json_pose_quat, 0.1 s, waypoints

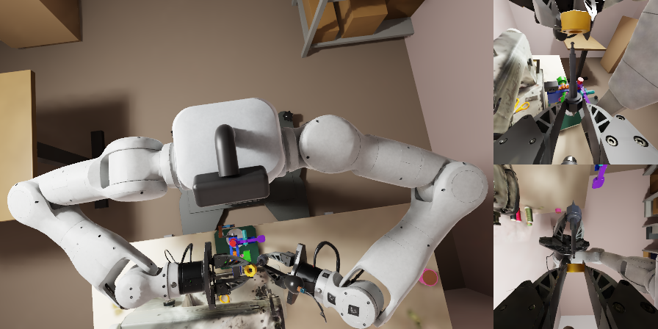R 255 6 339, 5 99 -13, -100 6 8, 28. L 256 46 250, -34 -74 -58, -94 31 16, 28. Camera 113 18 1047, -16 2 -99, 14 99 0
{"right": {"position": [0.255, 0.006, 0.339], "rotation": [0.459, -0.498, 0.564, 0.473], "gripper": 0.028}, "left": {"position": [0.256, 0.046, 0.250], "rotation": [0.408, 0.551, -0.698, 0.207], "gripper": 0.028}}

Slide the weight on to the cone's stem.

{"right": {"position": [0.256, 0.005, 0.338], "rotation": [0.459, -0.497, 0.566, 0.471], "gripper": 0.000}, "left": {"position": [0.256, 0.047, 0.249], "rotation": [0.410, 0.548, -0.698, 0.210], "gripper": 0.000}}
